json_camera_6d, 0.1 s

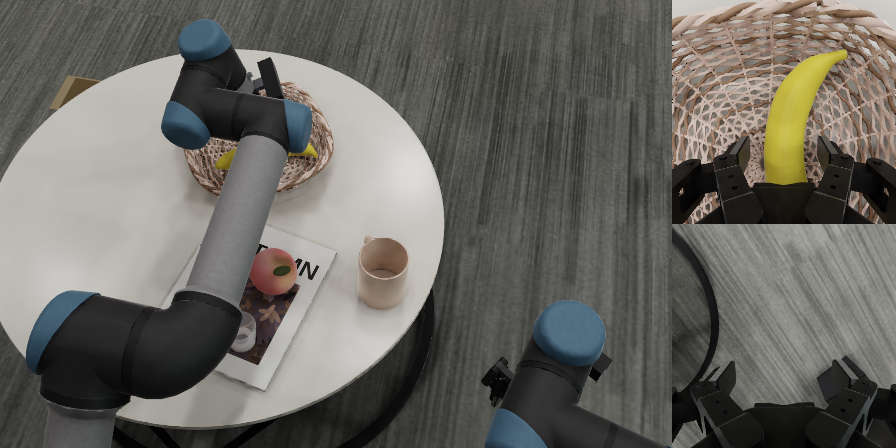R 261 276 1162, 1 55 84, 71 59 -39, 85. L -130 -145 1530, 27 48 83, 26 80 -55, 60. Camera 1208, 0 -57 -82
{"right": {"position": [0.261, 0.276, 1.162], "rotation": [0.705, -0.595, 0.386, 0.709, 0.587, -0.391], "gripper": 0.085}, "left": {"position": [-0.130, -0.145, 1.530], "rotation": [0.928, -0.361, -0.090, 0.257, 0.797, -0.547], "gripper": 0.060}}

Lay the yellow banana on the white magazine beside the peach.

{"right": {"position": [0.261, 0.276, 1.162], "rotation": [0.705, -0.595, 0.386, 0.709, 0.587, -0.391], "gripper": 0.085}, "left": {"position": [-0.130, -0.144, 1.530], "rotation": [0.929, -0.359, -0.085, 0.257, 0.794, -0.551], "gripper": 0.036}}
